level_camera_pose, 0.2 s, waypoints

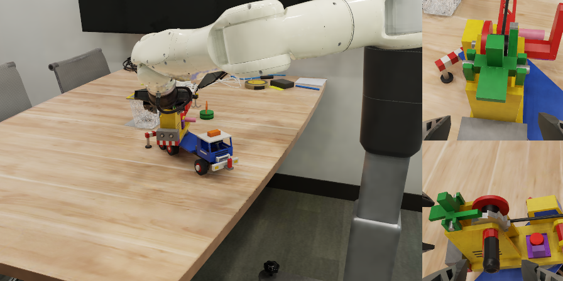R -24 313 1175, -77 64 -5, 14 25 96, 30. L -125 363 1093, 2 70 71, 100 1 -4, 57. Camera 529, 0 38 93, 100 1 0
R494578544423564495514525596030 L469591523502570571600501496057

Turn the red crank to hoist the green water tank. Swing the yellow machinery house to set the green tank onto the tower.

R493579544423564495514525596030 L469592524501570571600501497057
